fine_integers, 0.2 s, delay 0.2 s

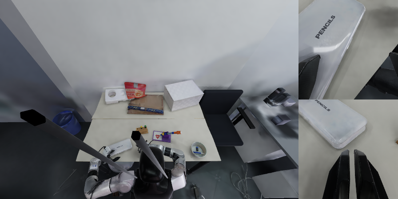R 260 120 55, 34 81 -48, 92 -38 0, 3. L 188 281 53, 49 -66 -57, -63 -72 30, 81. Camera -77 16 1019, 66 0 -75, 1 -100 0
25952,11956,5496,-19094,-12813,-11396,343,18829,28109,5303,22754,-6620,9873,8070

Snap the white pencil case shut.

25968,11957,5520,-19109,-12808,-11376,232,18376,28302,4135,23010,-6404,9691,8097
